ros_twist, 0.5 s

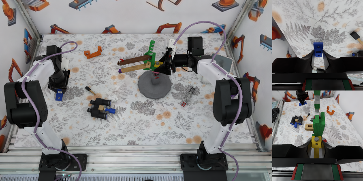R 405 -110 164, 18 94 -29, 98 -19 0, 34. L 334 363 64, 22 16 -96, -3 -99 -17, 30. Camera -177 -3 948, 50 -1 -87, 0 -100 1

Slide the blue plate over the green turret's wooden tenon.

right_twist: {linear: {x: 0.000, y: 0.000, z: 0.000}, angular: {x: 0.00, y: 0.00, z: 0.00}}
right_gripper: {position: 0.000}
left_twist: {linear: {x: 0.022, y: -0.096, z: 0.041}, angular: {x: 0.14, y: -0.36, z: -0.21}}
left_gripper: {position: 0.000}
